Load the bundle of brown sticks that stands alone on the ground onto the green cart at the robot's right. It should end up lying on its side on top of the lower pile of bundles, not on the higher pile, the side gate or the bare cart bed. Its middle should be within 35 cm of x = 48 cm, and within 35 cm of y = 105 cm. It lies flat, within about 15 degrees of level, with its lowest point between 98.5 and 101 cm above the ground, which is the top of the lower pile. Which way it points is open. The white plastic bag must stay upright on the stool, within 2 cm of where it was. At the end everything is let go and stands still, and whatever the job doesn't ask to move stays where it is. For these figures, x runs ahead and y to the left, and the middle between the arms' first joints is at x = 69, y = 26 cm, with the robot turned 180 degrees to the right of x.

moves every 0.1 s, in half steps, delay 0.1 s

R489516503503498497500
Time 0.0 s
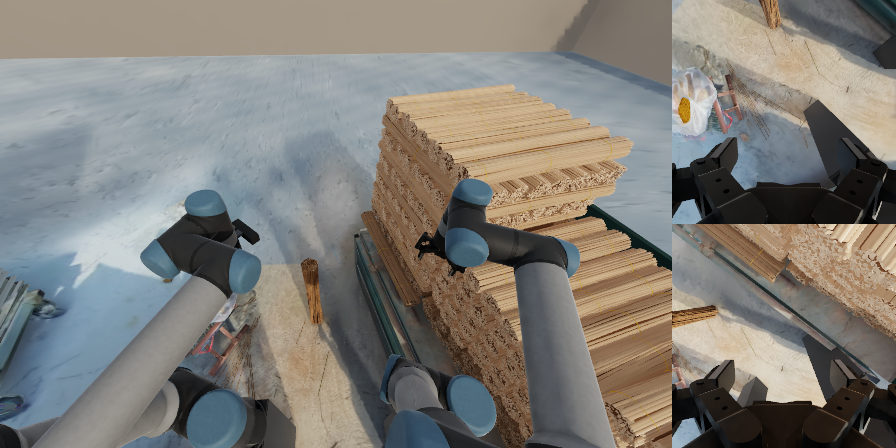C547 R576667356500600502578501437085 L427671351499600498576500435085

R476530503506496494500
R456558507509492490500
R443574510512490489500
R426602517512488487500
R418616521513488485500
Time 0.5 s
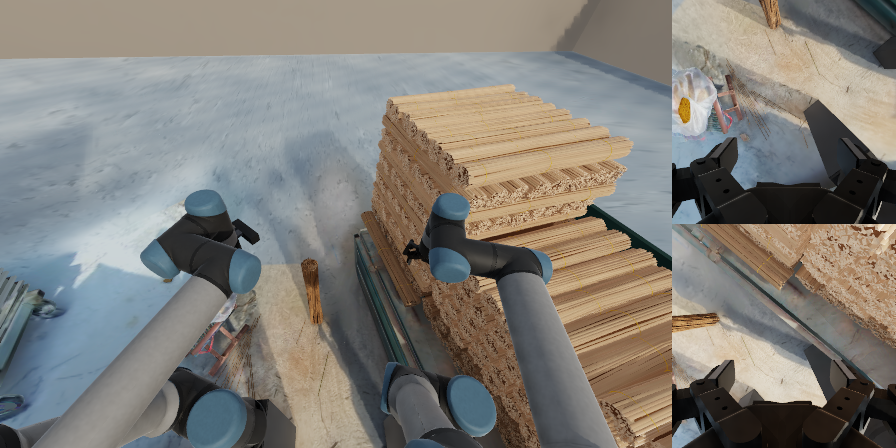C547 R568677359506599509581501441085 L427671351499600498576500435085

R413626524513486485500
R413628526513486485500
R413628526513486485500
R413628526513486485500
R413628524513486485500
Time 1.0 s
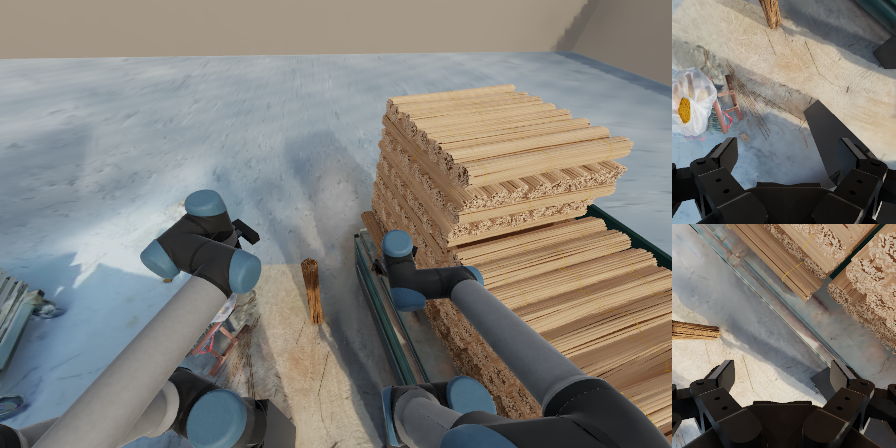C547 R548704366516596522587497450085 L427671351499600498576500435085

R416628522512486487500
R416628520514488488500
R416628520516486488500
R416630520517486486500
R419630519517486486500
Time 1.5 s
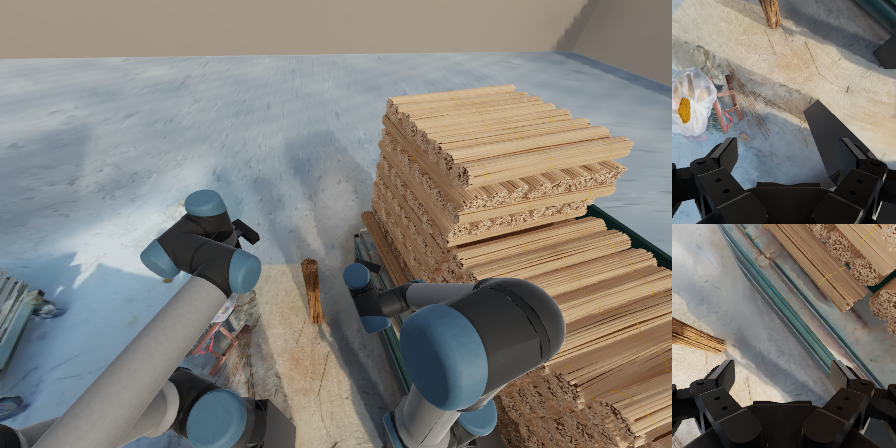C547 R529732373522590536591494459085 L427671351499600498576500435085

R420628522519488487500
R420628522520486489500
R422630524522486490500
R424630523523484492500
R427632526523484492500
